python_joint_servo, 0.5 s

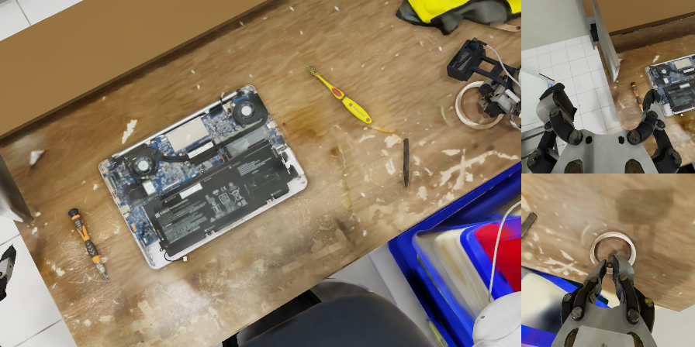R joints -51 1 27 -84 -15 -25 42, 314 -561 48, 19 8 -98, 41 -91 0, 10. L joints 87 -74 -113 -118 56 -24 -64, 465 352 220, 82 -20 -54, -25 -97 -1, 120. Camera 212 -17 1142, 16 -9 -98, -48 -88 0
right.servo_j([-0.884, 0.024, 0.472, -1.471, -0.255, -0.437, 0.740])
right.gripper.move(0.010)
left.servo_j([1.515, -1.299, -1.966, -2.066, 0.985, -0.422, -1.112])
left.gripper.move(0.120)

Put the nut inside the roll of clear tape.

right.servo_j([-0.894, 0.006, 0.459, -1.455, -0.266, -0.429, 0.718])
right.gripper.move(0.000)
